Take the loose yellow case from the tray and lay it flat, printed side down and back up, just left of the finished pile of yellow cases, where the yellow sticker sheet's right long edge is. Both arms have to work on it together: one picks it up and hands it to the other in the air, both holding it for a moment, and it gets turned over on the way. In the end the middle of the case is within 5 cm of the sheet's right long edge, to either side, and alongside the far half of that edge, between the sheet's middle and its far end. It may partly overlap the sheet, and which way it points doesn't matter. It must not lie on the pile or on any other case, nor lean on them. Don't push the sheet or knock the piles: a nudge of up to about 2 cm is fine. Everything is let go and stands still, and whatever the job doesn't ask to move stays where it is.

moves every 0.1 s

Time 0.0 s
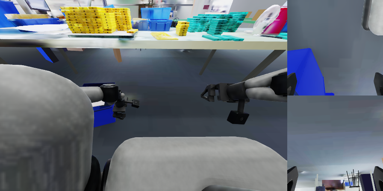C545 R584568314499582557400496505089e619561224 L470613321499600502501502400089e417525265

R500493500e500493500 L500493500e500493500
R500485500e500486500 L500486500e500486500
R499482500e499482500 L500481501e500482501
R498486500e498482500 L499480502e499481502
R500485501e497480498 L499481501e497481503
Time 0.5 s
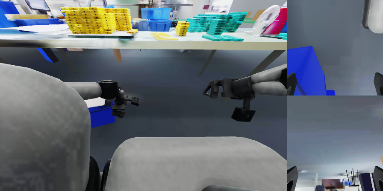C545 R584563315500582558400496505089e620557224 L470609321498600502501502400089e418521265

R500486501e496483498 L499486500e497485504
R499484500e497483498 L500484500e498483504
R500483500e497483499 L500482501e498482503
R500477500e497479499 L499479501e498479503
R500477500e497478498 L499478502e498479503
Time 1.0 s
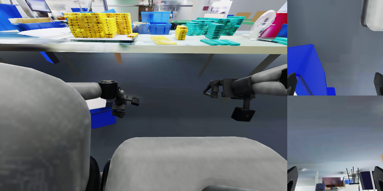C545 R584563315500582558400496505089e620558224 L470609321498600502501502400089e418522265

R499486500e497484498 L500485499e498484504
R500485500e497484499 L500484500e498483503
R501482500e497483499 L500482500e498482503
R501479500e497479498 L500479502e498480504
R500485500e497483498 L500485501e497485504
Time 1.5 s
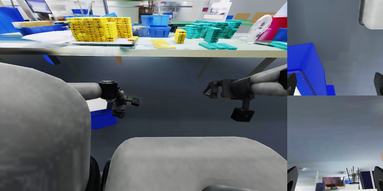C545 R584564315500582558400496505089e620558224 L470609321499600501501501400089e418522265

R499484500e497483499 L500484500e498484504
R499483500e497483500 L500483500e498483503
R500477501e497479500 L501478500e498478503
R500477501e497478499 L500478501e498478503
R500487500e497484499 L500485499e498484503
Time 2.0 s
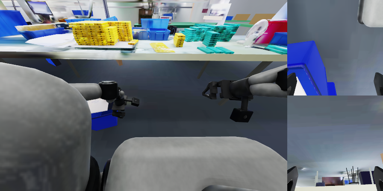C545 R584565315500582557400496505089e620558224 L470610321498600501501501400089e418522265

R499483500e497484499 L501485498e498484503
R501481500e497483499 L501482500e498483503
R501480500e497480499 L500479502e498480504
R500486500e497484499 L500485500e498485504
R500483500e497483499 L500484500e498484503
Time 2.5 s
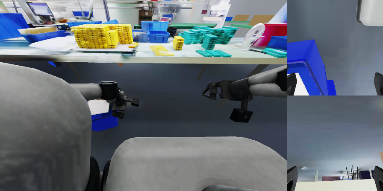C545 R584564314499582557400496505089e620558224 L470610321499600501501501400089e418522265

R500481500e497482499 L501482500e498483503
R500480501e497479499 L500479501e498480504
R500486500e497483498 L500485500e497484504
R499484500e497483499 L500484500e498484504
R500482500e497483499 L500482500e498482503
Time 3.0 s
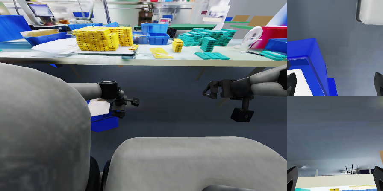C545 R584563314499582557400496505089e620557224 L470609321498600502501502400089e418521265

R501479501e496479498 L500479501e498480504
R500485500e496483498 L500485500e497484504
R499484500e497483498 L501484499e498484504
R500483500e497483499 L501482500e498482504
R500477500e497479499 L500478500e498478503
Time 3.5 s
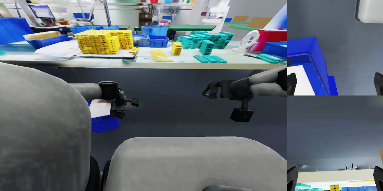C545 R584564315499582558400496505089e620558224 L470609321498600502501502400089e418522265

R500477500e497478498 L500478501e498478503
R500486500e497484498 L501485499e498485504
R500484500e497484499 L501484500e498484504
R500482500e497483499 L500482501e498483503
R501480501e497479498 L500479502e498480504
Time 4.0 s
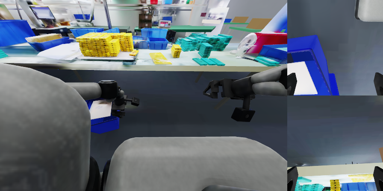C545 R584563315500582558400496505089e620558224 L470609321498600502501502400089e418521264

R500485501e497483498 L501485500e497485504
R499485500e497484499 L501484500e498484504
R499484500e497483499 L500482500e498482503
R500481500e496479498 L500479501e498480504
R500484500e496483497 L501485500e497485504
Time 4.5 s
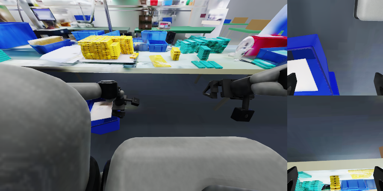C545 R584563315500582558400496505089e620557224 L470609321499600502502502400089e418522265

R499483500e497483498 L501484499e498484504
R500483500e497483499 L500482500e498482504
R501478500e497479499 L500478500e498478503
R501477500e497478498 L501477502e498478504
R500485500e497484499 L501485499e498485504
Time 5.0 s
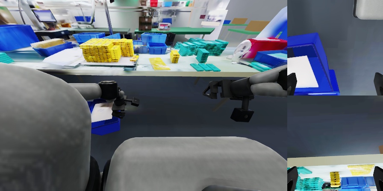C545 R584564315500582557400496505089e620558224 L470610321498600501502501400089e418522265

R499484500e497484499 L501484499e498484503
R500482500e497483499 L501483500e498483503
R501480501e497479498 L501479502e498480504
R500485500e497483498 L501484500e497485504
R499484500e497484499 L501484500e498484504
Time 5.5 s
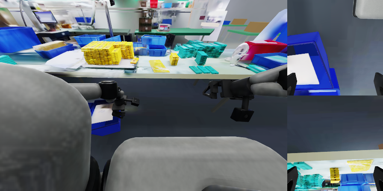C545 R584564315500582558400496505089e620557224 L470609321498600502502502400089e418522265

R499483500e497483499 L500483499e498482503
R501480500e496479498 L501479501e498480504
R500485500e496483497 L501485500e497485505
R499484500e497483498 L501484499e498484504
R500483500e497483499 L500483500e498482504
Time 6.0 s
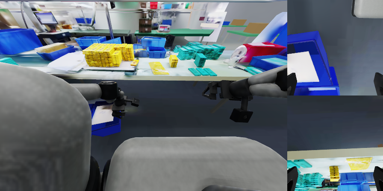C545 R584565314500582557400496505089e620558224 L469610321498600501502501400089e418522265

R500477500e497479499 L500478501e498478503
R501477501e497478499 L501477502e498478504
R500486500e497484499 L501485499e498485504
R499484500e497484499 L501484499e498484503
R500481500e497483499 L500482501e498483503
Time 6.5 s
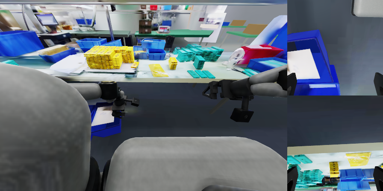C545 R584564314499582558400496505089e620557224 L469609321498600502501502400089e418521265

R501479501e497479498 L501479502e498480504
R500485500e497483498 L501484500e497484504
R499484500e497484499 L501484499e498484504
R499483500e497483499 L500483500e498483503
R500480500e496479498 L501479501e498480504
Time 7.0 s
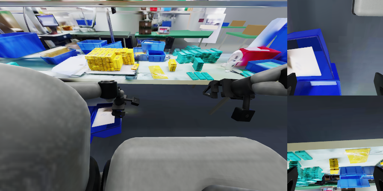C545 R584563315499582558400496505089e620558224 L470609321498600502501502400089e418521264

R500485500e496483497 L501485500e497484504
R499484500e497483498 L501484500e498484504
R501483500e497483498 L501482500e498482503
R500483500e497485499 L501484500e498485503
R500490501e497491499 L500490502e498492504
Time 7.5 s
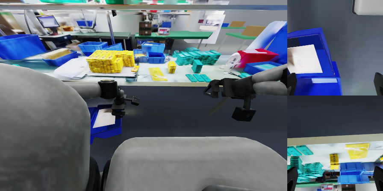C545 R584562315499581558400496505089e620557224 L469608322498600503501503400089e418521264

Re496494498 L501497499e497497504
Re496495497 L501499498e497498505
Re496496497 L501499499e497498505
Re496496497 L501498499e497498505
Re496496497 L502499499e497498505
Re496496497 Le497498505
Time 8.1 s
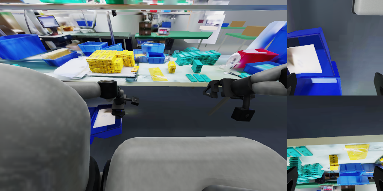C545 R584563315499582558400496505089e620557225 L469608322498600502502503400089e418521264

Re496496497 Le497498505
Re496496497 Le497498505
Re496496497 Le497498505
Re496496497 Le497498504
Re496496497 Le497498504
Re496496497 Le497498504
B505499501
B510499501
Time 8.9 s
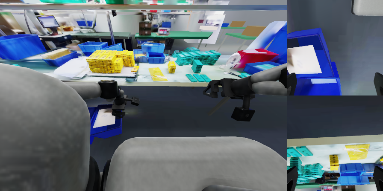C545 R584563315499582558400496505089e620557225 L470608321498600502501502400089e418521265

B515498500
B518497500
B519497500
B519497500
B519497500
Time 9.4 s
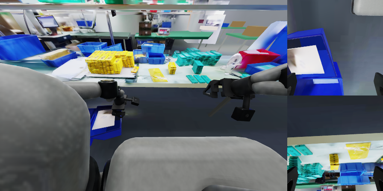C545 R584563315499582558400496505089e620557225 L470608321498600502501502400089e418521264

B519497500
B519496500
B519496500
B520496500
B520497500
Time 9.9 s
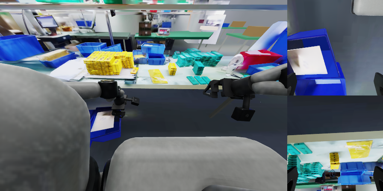C545 R584563315499582558400496505089e620557225 L470608321498600502501502400089e418521264

B520497500
B519497500
B519497500
B519497500
B519497500
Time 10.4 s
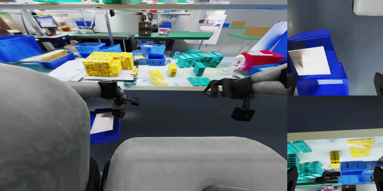C545 R584563315499582558400496505089e620557225 L470608321498600502501502400089e418521264

B519496500
B519496500
B519496500
B520497500
B520497500
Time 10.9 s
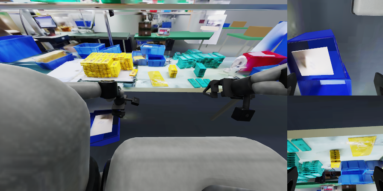C545 R584563315499582558400496505089e620557225 L470608321498600502501502400089e418521264

B520497500
B519497500
B519496500
B519496500
B519496500
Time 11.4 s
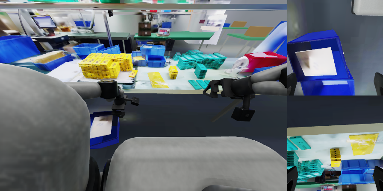C545 R584563315499582558400496505089e620557225 L470608321498600502501502400089e418521264

B519497500
B519497500
B519497500
B519497500
B520497500
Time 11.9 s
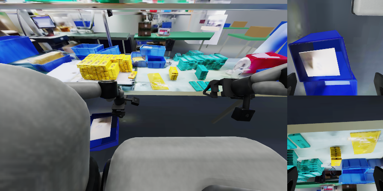C545 R584563315499582558400496505089e620557225 L470608321498600502501502400089e418521264

B520497500
B520496500
B519496500
B519496500
B519497500
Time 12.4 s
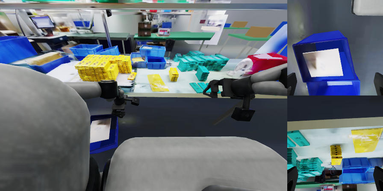C545 R584563315499582558400496505089e620557225 L470608321498600502501502400089e418521264

B519497500
B519497500
B519497500
B519497500
B519497500
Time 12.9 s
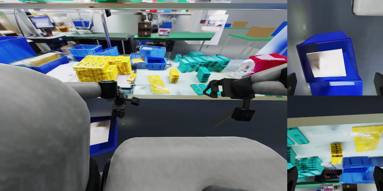C545 R584563315499582558400496505089e620557225 L470608321498600502501502400089e418521265

B520496500
B520496500
B520496500
B519497500
B519497500
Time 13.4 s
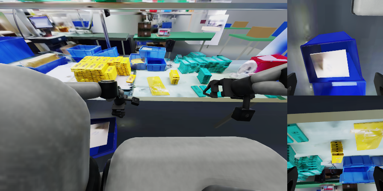C545 R584563315499582558400496505089e620557225 L470608321498600502501502400089e418521264

B519497500
B519497500
B519496500
B519496500
B519496500
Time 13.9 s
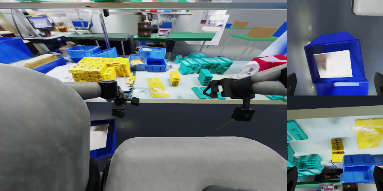C545 R584563315499582558400496505089e620557225 L470608321498600502501502400089e418521265

B519497500
B520497500
B520497500
B520497500
B519497500
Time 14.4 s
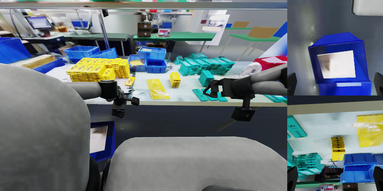C545 R584563315499582558400496505089e620557225 L470608321498600502501502400089e418521264

B519497500
B519496501
B519496500
B519496500
B519497500
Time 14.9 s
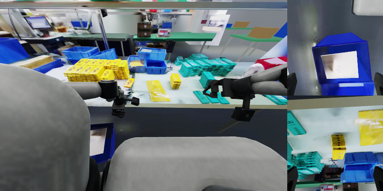C545 R584563315499582558400496505089e620557225 L470608321498600502501502400089e418521264

B519497500
B519497500
B520497500
B520496500
B520496500
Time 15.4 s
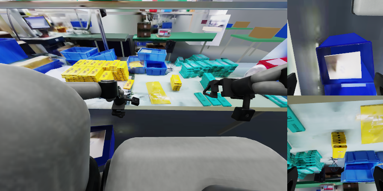C545 R584563315499582558400496505089e620557225 L470608321498600502501502400089e418521264

B519496500
B519497500
B519497500
B519497500
B519497500
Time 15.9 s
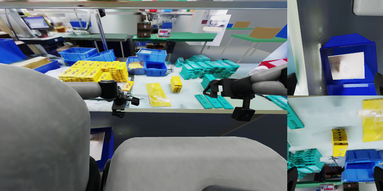C545 R584563315499582558400496505089e620557225 L470608321498600502501502400089e418521264

B519497500
B519497500
B519497500
B519496500
B520496500
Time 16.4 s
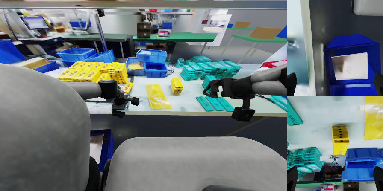C545 R584563315499582558400496505089e620557225 L470608321498600502501502400089e418521265

B520496500
B520497500
B519497500
B519497500
B519497500
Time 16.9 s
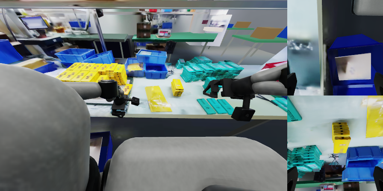C545 R584563315499582558400496505089e620557225 L470608321498600502501502400089e418521264

B519496500
B519496500
B519496500
B519497500
B520497500
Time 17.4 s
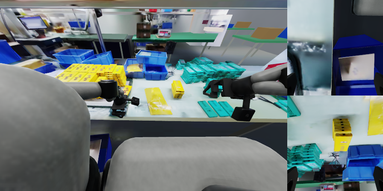C545 R584563315499582558400496505089e620557225 L470608321498600502501502400089e418521264

B520497500
B520497500
B519497500
B519497500
B519496500
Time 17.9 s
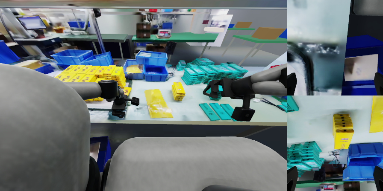C545 R584563315499582558400496505089e620557225 L470608321498600502501502400089e418521264

B519496500
B519496500
B519497500
B519497500
B515498500
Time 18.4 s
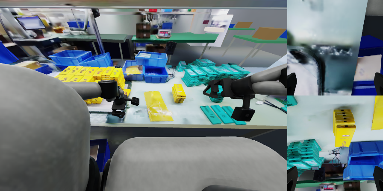C545 R584563315499582558400496505089e620557224 L470608321498600502501502400089e418521264

B510498500
B505498500
hold
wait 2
R499500501501499502500 L499497504500505500500
R497500503502497505500 L498496508500509500500
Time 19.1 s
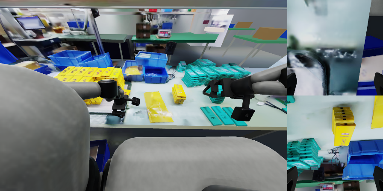C545 R583563315497581558400494504089e620558225 L471608322500600501496501400089e418520264

R496502505502496508500 L495494513500514501500
R495503506502495509500 L493493516500517501500
R495502507503495509500e498516505 L493492517500518501500e504488499
R495501506503495509500e498519507 L493492518501517501500e504489500
R495497507506495508500 L495491519501518501500
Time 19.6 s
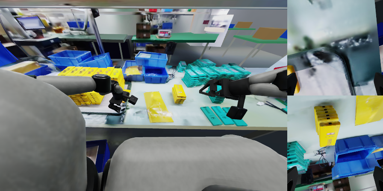C545 R580565319479577560403477495089e619563226 L468606329500600501466501406089e419517264

R494497507506495509500 L497492518500519501500
R493502506503494509500 L495494518500518501500
R494501506503494509500 L496495517500518500500
R494501506504494509500 L496496516500518500500
R494502506503494510500 L496497516500518501500
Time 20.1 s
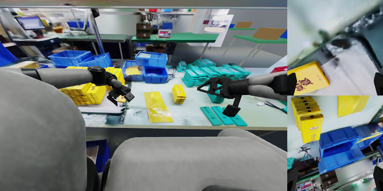C545 R577565323461568562409461484089e617569228 L466603338501600502437502423089e420517267

R493501506503494510500 L496498515499518501500
R493500506504495509500 L497498516499519501500
R493500505504495509500 L496498516500519501500
R492501505503494509500 L497499515500518501500
R493501506504494509500e497507504 L496499515499518501500
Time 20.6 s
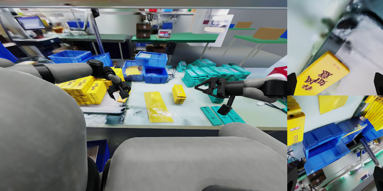C545 R574567326444556561419448474089e615576231 L465601346501600501414501448089e422521274

R493500506504494510500e497506503 L497500516499518501500
R493501506503495510500 L497500516500518500500
R494502507503495510500 L498501515499519500500
R494498507504494510500 L497501516499518500500
R493500506503494510500 L499501516500518501500
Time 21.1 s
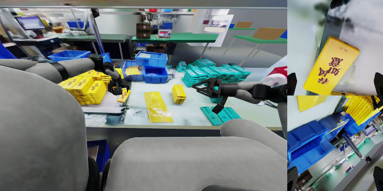C545 R571568330430542558432437463089e612581235 L462600355501600500402501479089e426527283

R494500506503495510500e497505503 L499502516500519501500
R494500505503495509500e498502501 L500502515499518500500
R497501504502497506500 L501502509499511500500
R497501503502497505500 L503502507500509500500
R497498504502498506500 L500501508500510500500
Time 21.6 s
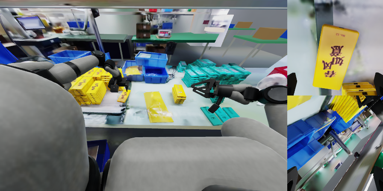C545 R569569332421531554443431456089e611584237 L461600360499600500400499504089e433532291

R497499504502498506500 L500502508500508499500
R498498504502498504500 L502503506499507499500
R498498503501499503500 L502502503499505499500
R498498503501499503500 L501501504500504500500
R498499502501498504500 L500501504500506500500
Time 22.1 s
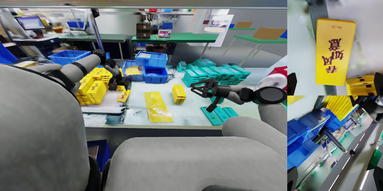C545 R568569333418525551448428453089e610585238 L460600363499600500401499515089e437535295

R498499503501498504500 L500502504499506500500
R498498503502499504500 L502502504499505499500
R499498502 L501498504500503500500
L501494504
L500498501
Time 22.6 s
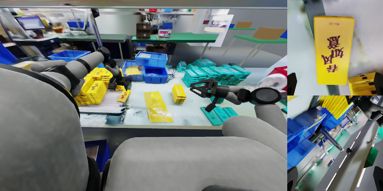C545 R567569334417522551451427451089e609586239 L460601365500600499402500520089e441533297

hold
hold
hold
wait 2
L501510499500501500500
L501522498501502500500
